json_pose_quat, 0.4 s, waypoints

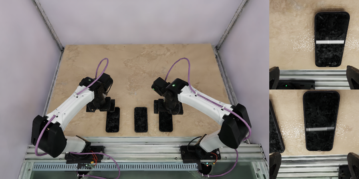R 182 -126 118, -1 0 -100, -5 -100 0, 88. L 194 207 122, -1 0 -100, 1 -100 0, 86. Camera -157 28 950, 50 1 -87, 0 -100 -1
{"right": {"position": [0.182, -0.126, 0.118], "rotation": [0.002, -1.000, 0.025, 0.004], "gripper": 0.088}, "left": {"position": [0.194, 0.207, 0.122], "rotation": [0.002, -1.000, -0.006, 0.004], "gripper": 0.086}}

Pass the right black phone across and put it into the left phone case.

{"done": true}
